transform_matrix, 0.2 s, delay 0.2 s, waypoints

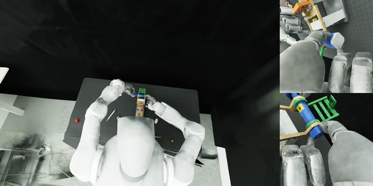R 556 -46 116, 63 77 -5, 8 0 100, 22, tips -41 -82 195, -39 -111 195, -21 -77 97, -3 -80 91, 17 -87 79. L 560 70 114, -41 -50 -76, 87 5 -50, 22, tips -42 85 193, -42 115 194, -20 80 100, 0 82 92, 19 85 84. Camera 52 -12 1242, 43 2 -90, 10 -99 2
right matrix: -0.770 0.081 0.633 0.556 0.635 -0.004 0.772 -0.046 0.065 0.997 -0.048 0.116; gripper: 0.022; thumb: -0.041 -0.082 0.195; index: -0.039 -0.111 0.195; middle: -0.021 -0.077 0.097; ring: -0.003 -0.080 0.091; little: 0.017 -0.087 0.079
left matrix: -0.282 0.867 -0.410 0.560 0.866 0.046 -0.498 0.070 -0.413 -0.496 -0.764 0.114; gripper: 0.022; thumb: -0.042 0.085 0.193; index: -0.042 0.115 0.194; middle: -0.020 0.080 0.100; ring: 0.000 0.082 0.092; little: 0.019 0.085 0.084

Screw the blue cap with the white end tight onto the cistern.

right matrix: -0.764 0.078 0.640 0.555 0.642 0.002 0.766 -0.047 0.058 0.997 -0.051 0.115; gripper: 0.000; thumb: -0.041 -0.081 0.195; index: -0.039 -0.112 0.195
left matrix: -0.277 0.868 -0.412 0.559 0.866 0.040 -0.498 0.066 -0.416 -0.495 -0.763 0.114; gripper: 0.000; index: -0.042 0.116 0.194
